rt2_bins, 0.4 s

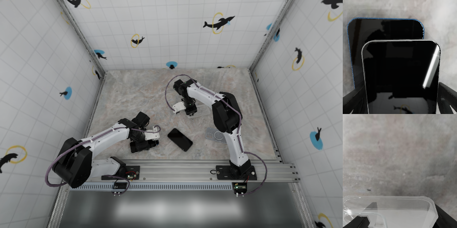R 360 -83 39, 3 -13 -99, 96 28 -1, 52. L 160 178 24, 1 -18 -98, -96 -29 4, 71. Camera -120 2 852, 49 3 -87, 0 -100 -4

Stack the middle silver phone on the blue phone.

0 129 128 128 129 126 128 224 134 123 133 124 121 130 106
